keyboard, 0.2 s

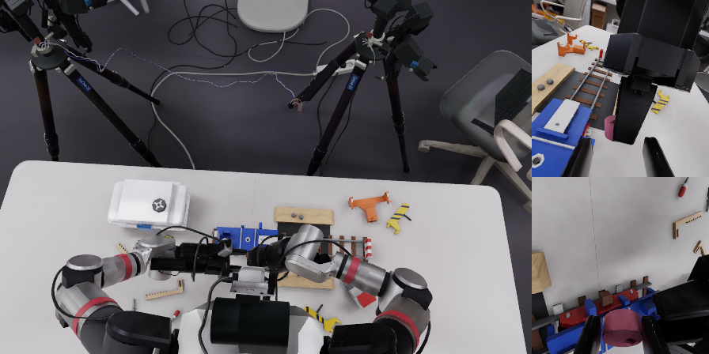R -37 1223 205, -53 85 1, -84 -53 7, 34. L -80 1219 206, 95 31 0, 8 -25 -96, 43. Camera 1358, -1 93 37, 100 1 0

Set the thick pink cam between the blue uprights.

R> x34 L> d15 f5 s1
